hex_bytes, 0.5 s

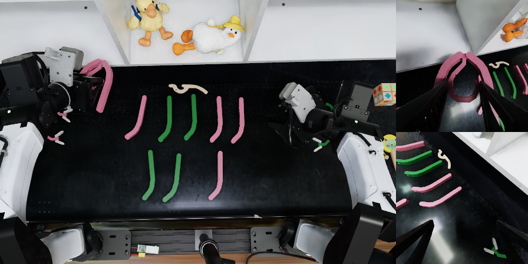R 222 789 251, -50 73 47, 62 -7 78, 91. L -246 738 311, 37 68 63, 93 -23 -30, 46. Camera 891, 1 97 24, 100 -1 0

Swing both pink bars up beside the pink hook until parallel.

58FA2B78780A50963200E9DF6EEA0DB31815726FFF
